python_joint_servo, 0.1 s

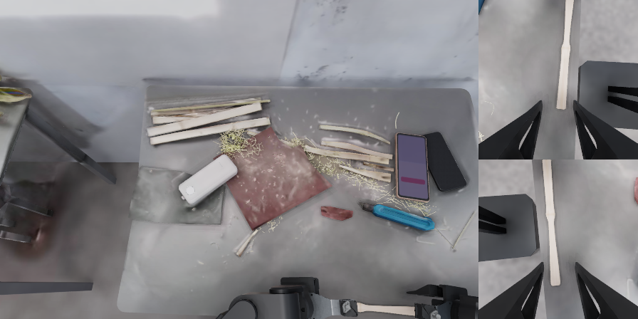R joints -24 43 27 -85 -42 69 58, 375 -244 41, 8 46 -88, 99 -10 4, 50. L joints 30 -12 -44 87 36 -43 -75, 378 -35 42, 6 -47 -88, -100 -7 -3, 49. Camera 409 103 764, 37 4 -93, 4 -100 -3
right.servo_j([-0.410, 0.747, 0.465, -1.477, -0.740, 1.207, 1.014])
right.gripper.move(0.050)
left.servo_j([0.522, -0.207, -0.770, 1.519, 0.636, -0.744, -1.311])
left.gripper.move(0.049)

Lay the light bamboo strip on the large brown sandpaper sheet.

right.servo_j([-0.424, 0.748, 0.481, -1.454, -0.743, 1.222, 1.021])
left.servo_j([0.561, -0.207, -0.824, 1.484, 0.654, -0.738, -1.301])
left.gripper.move(0.050)
